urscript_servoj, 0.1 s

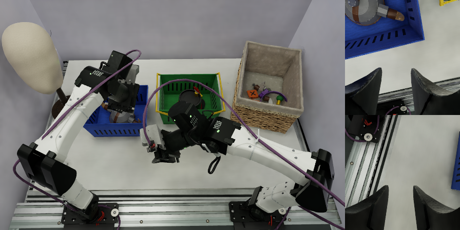R joints 59 80 73 -33 -33 -32, 127 63 242, -14 84 -53, 96 23 12, 34. L joints -26 92 99 -72 -3 -11, 306 163 235, 42 -12 -90, -24 -97 2, 39. Camera -162 3 941, 53 0 -85, -1 -100 0
servoj([1.0275, 1.3879, 1.2655, -0.5677, -0.5746, -0.5589]) # right
rq_move(167) # right
servoj([-0.4499, 1.5994, 1.7325, -1.2550, -0.0530, -0.1892]) # left
rq_move(151) # left

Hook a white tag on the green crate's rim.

rq_move(164) # right
servoj([-0.3700, 1.5178, 1.6509, -1.3600, 0.0051, -0.0983]) # left
rq_move(137) # left
